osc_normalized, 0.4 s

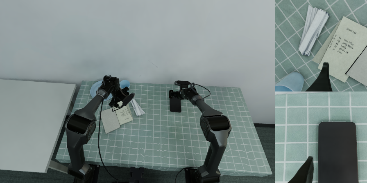R 490 -236 81, 51 -3 -86, -5 -100 0, 100. L 373 131 147, 3 -21 -98, -77 62 -15, 62. Camera -86 45 964, 56 0 -83, 4 -100 3

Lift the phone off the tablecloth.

[0.026, 0.018, -0.075, 0.008, 0.016, -0.008, -1.00, 0.003, 0.006, 0.001, 0.000, 0.003, 0.004, -0.26]
